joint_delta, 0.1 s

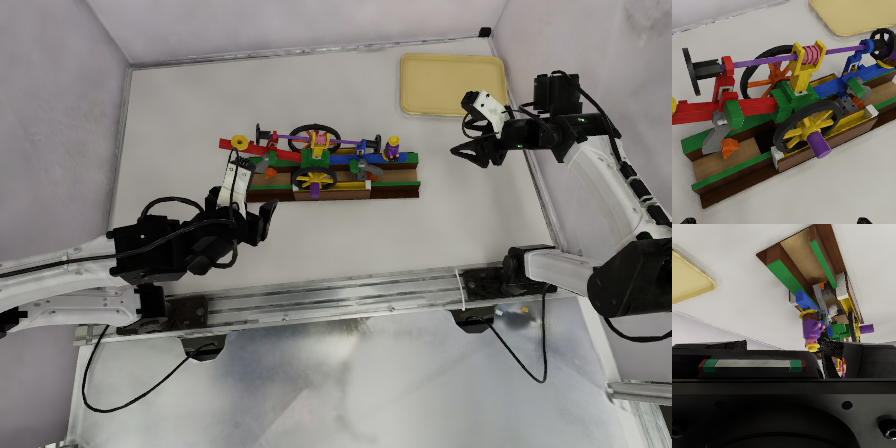R joints 0 65 53 -43 -39 -43, 278 -295 210, 44 63 -64, -82 57 0, 69. L joints -79 62 53 -33 -40 -31, 164 132 251, 75 -42 -51, -49 -87 0, 69. Camera -145 5 885, 36 -2 -93, -9 -100 -2

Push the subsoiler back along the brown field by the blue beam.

done
